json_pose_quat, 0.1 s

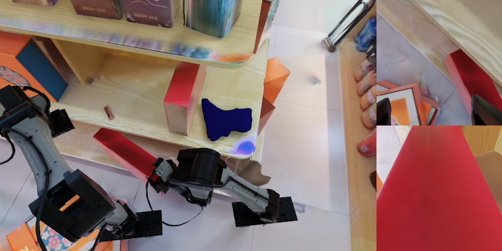R 203 152 193, 60 71 -37, 76 -65 -4, 79. L 291 424 452, 41 19 -89, 42 -91 0, 70. Camera -89 25 1103, 47 -3 -88, -10 -100 -2
{"right": {"position": [0.203, 0.152, 0.193], "rotation": [0.247, -0.758, -0.335, -0.502], "gripper": 0.079}, "left": {"position": [0.291, 0.424, 0.452], "rotation": [0.051, -0.949, -0.210, -0.228], "gripper": 0.070}}

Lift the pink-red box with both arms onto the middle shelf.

{"right": {"position": [0.201, 0.145, 0.181], "rotation": [0.238, -0.767, -0.340, -0.489], "gripper": 0.074}}
